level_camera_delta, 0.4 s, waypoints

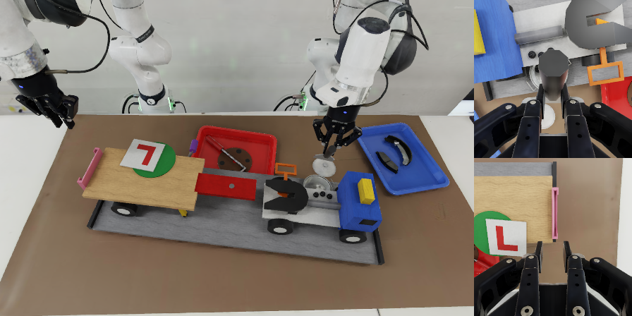R -419 520 474, -1 100 0, -99 -1 11, 28. L 290 626 486, -3 97 -26, -96 4 29, 20. Camera 907, 3 81 58, 100 -3 0

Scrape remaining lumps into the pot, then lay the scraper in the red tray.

R500500500500500500499 L503498441480487509480
